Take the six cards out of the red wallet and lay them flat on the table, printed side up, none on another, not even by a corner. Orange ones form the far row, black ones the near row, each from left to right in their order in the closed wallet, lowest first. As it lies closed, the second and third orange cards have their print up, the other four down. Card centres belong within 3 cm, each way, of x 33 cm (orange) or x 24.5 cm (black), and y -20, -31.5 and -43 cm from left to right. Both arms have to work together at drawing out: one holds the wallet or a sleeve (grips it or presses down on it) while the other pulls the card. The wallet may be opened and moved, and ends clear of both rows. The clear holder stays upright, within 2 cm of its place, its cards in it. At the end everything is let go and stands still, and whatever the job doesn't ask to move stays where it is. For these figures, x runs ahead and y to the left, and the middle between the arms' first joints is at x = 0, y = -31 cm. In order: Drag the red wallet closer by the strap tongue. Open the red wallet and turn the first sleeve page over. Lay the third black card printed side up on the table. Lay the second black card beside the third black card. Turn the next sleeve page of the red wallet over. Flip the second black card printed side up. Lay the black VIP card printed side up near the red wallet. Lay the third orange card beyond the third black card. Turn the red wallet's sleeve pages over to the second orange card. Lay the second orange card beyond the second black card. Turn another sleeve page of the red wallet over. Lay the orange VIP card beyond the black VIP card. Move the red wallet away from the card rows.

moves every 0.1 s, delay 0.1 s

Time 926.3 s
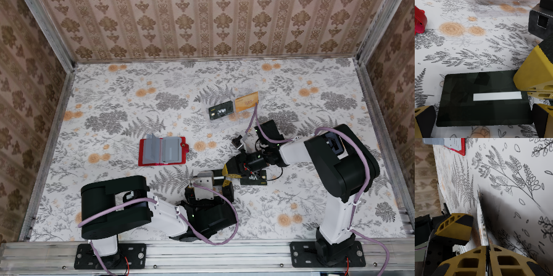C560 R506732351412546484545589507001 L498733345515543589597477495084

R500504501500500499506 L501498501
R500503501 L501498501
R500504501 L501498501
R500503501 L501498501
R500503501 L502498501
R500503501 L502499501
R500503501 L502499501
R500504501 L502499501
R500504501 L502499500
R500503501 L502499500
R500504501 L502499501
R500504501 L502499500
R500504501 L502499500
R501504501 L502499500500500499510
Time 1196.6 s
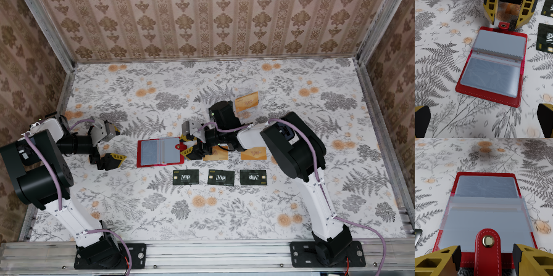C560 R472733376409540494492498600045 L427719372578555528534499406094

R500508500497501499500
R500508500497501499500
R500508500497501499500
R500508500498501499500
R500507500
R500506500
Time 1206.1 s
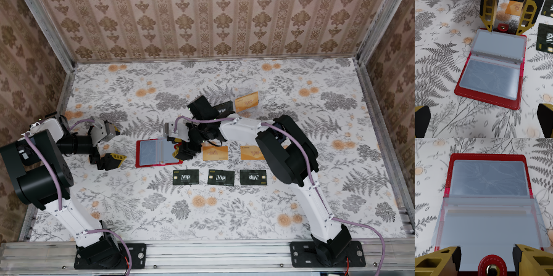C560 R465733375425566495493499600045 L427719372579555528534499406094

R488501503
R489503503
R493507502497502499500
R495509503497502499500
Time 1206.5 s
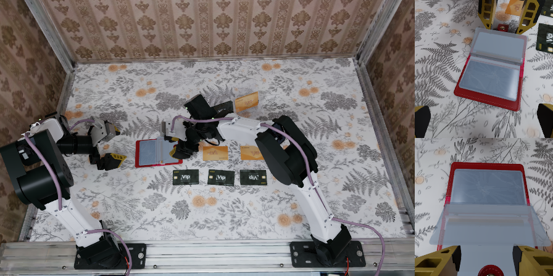C560 R463731375424565496492497600045 L427719372579555528534499406094

R495509504497502499500
R495508504497502499500
R495508504497502499500
R495509504497502499500
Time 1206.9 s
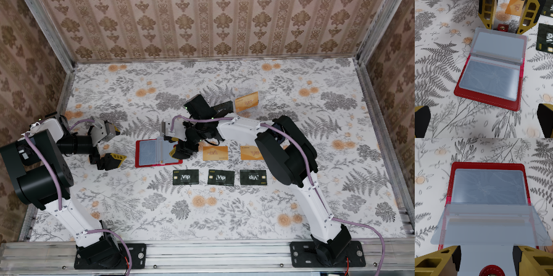C560 R463731375425566496492498600045 L427719372579555528534499406094

R495510504497502499500
R495509504497502500500
R495509504497502500500
R495510504497502500500
R495510504497502500500
R495510504497502500500
R491506503497502500500
R486502502
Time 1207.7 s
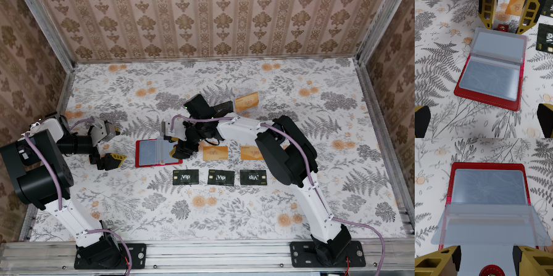C560 R463731375425566496492498600045 L427719372579555528534499406094

R483500501498501499500
R482503499497500498500
R482508498496501496500
R483511498495501495500
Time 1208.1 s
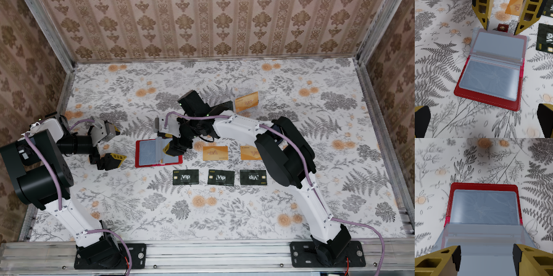C560 R458725376423564496492496600045 L427719372579555528534499406094

R483514498495502494500
R482515498495502494500
R481519498496502493500
R481522498496502493500
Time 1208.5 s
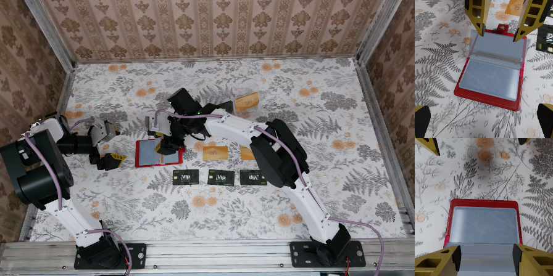C560 R451723375424565496491496600045 L427719372579555528534499406094

R483526498496503493500
R485528498496503493500
R488531499496503493500
R490531501496503493500
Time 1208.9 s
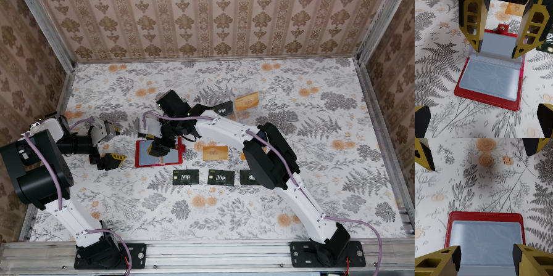C560 R445725374427568496491497600045 L427719372579555528534499406094

R495532501496502494500
R498533501497502494500
R500530501497502495500
R499527501497502496500
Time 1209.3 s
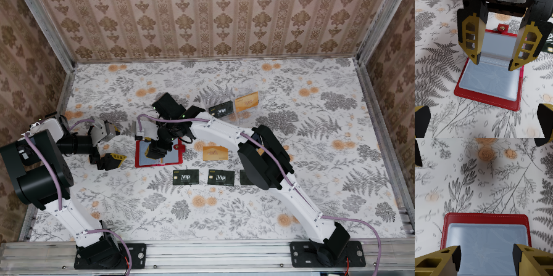C560 R444729374429570496492498600045 L427719372579555528534499406094

R500515501498502497500
R501504501498501498500
R507495501498501500500
R514486502498501502500
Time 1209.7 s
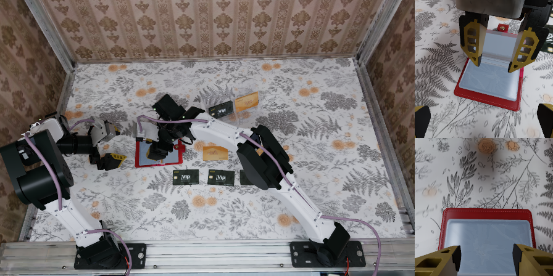C560 R444730374430572495492499600045 L427719372579555528534499406094

R526482503498501505500
R536477505499500509500
R528473510501500511500
R524473514504499515500
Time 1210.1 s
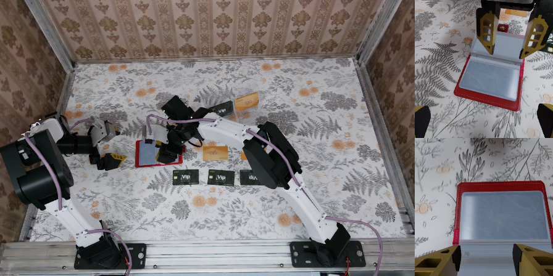C560 R454731372432573492494505600045 L427719372579555528534499406094

R522478511504498516500
R526489505503497516500
R524491507504497517500
R514488509505497516500
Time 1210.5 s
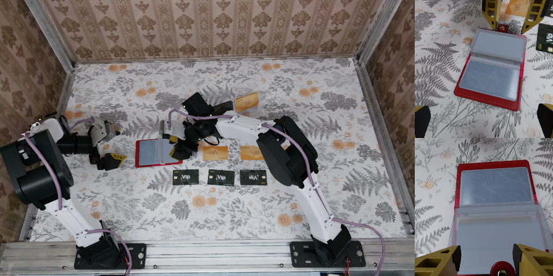C560 R465730373427568493496507600045 L427719372579555528534499406094

R507488508506496515500
R502488507507496515500
R500488505506496513500
R499491505506497511500
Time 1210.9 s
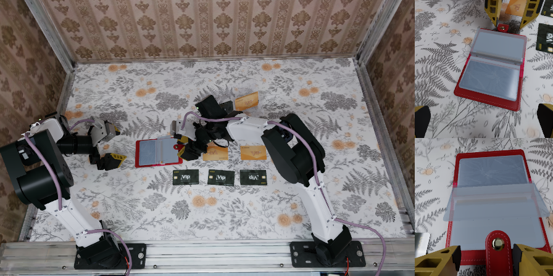C560 R470733374422562493496506600045 L427719372579555528534499406094

R497491506506497510500
R498495505505497509500
R498495504504498507500
R499498504503498507500
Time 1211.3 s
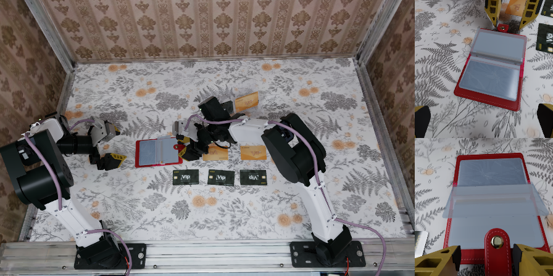C560 R470733375419559493495504600045 L427719372579555528534499406094

R500502504503498506500
R500505503502498506500
R501507503502498506500
R501507503501498505500
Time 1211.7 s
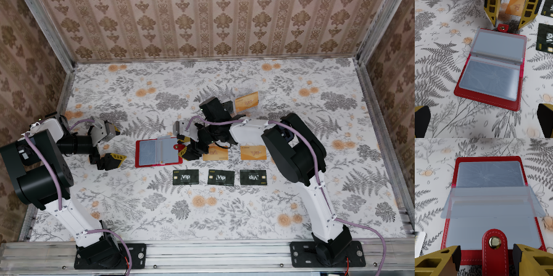C560 R470733375418557494494502600045 L427719372579555528534499406094

R501506502501498504500
R500506502501498504500
R500507502500498503500
R500507501500498503500
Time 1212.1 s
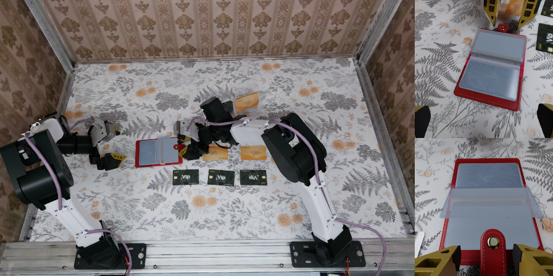C560 R470732375417556494494501600045 L427719372579555528534499406094

R501507501500499503500
R501508501500499503500
R501508501500499503500
R500507502500499503500
R500507502500499503500
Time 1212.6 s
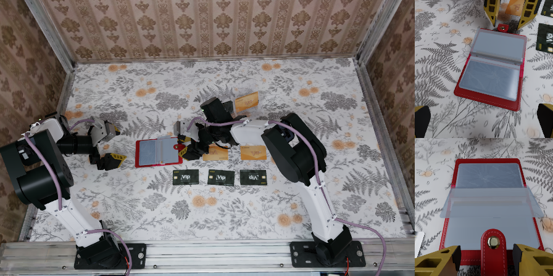C560 R470732375417555494494501600045 L427719372579555528534499406094

R501507502
R501507501
R501507501
R495507501500499500500
R490508501500499499500
R485508501500499497500
R481509502500499495500
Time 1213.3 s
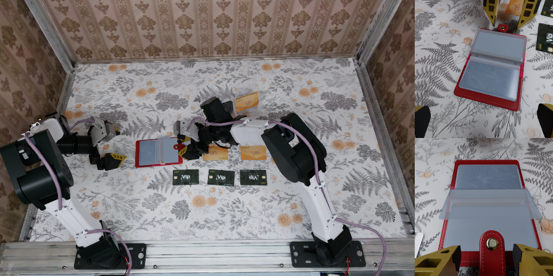C560 R469732376417555495494500600045 L427719372579555528534499406094

R480513500499499494500
R483518498498500493500
R491521499497501493500
R493519500497501494500
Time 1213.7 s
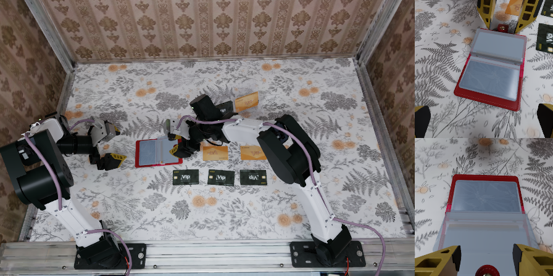C560 R463729376418557495492498600045 L427719372579555528534499406094

R493517501497501495500
R491516501498501496500
R489516499498501496500
R489516499497501496500
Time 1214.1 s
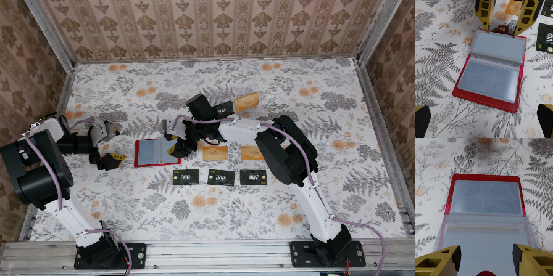C560 R461730376420559495492498600045 L427719372579555528534499406094

R490515500497501496500
R493515502497502497500
R496516502496502497500
R498517501496502497500
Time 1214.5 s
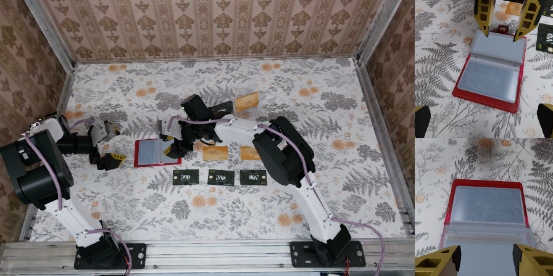C560 R458729375420560495492497600045 L427719372579555528534499406094

R498517501496501497500
R498516501497501498500
R498516501497501498500
R498516501497501498500
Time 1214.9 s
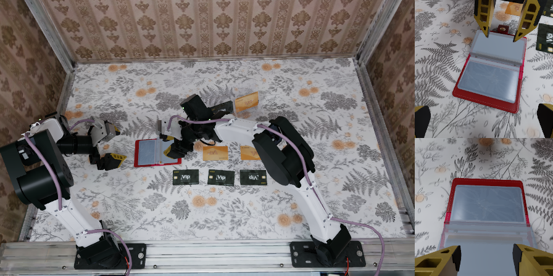C560 R459729375421561495492498600045 L427719372579555528534499406094

R498516502497501498500
R498516501497501498500
R498516501497501498500
R498516502497501498500
R498516502497501498500
R498516501497501498500
R497515502497501498500
R501504502497501497500
R505493501497501497500
R511490502498501496500
R516486503499501495500
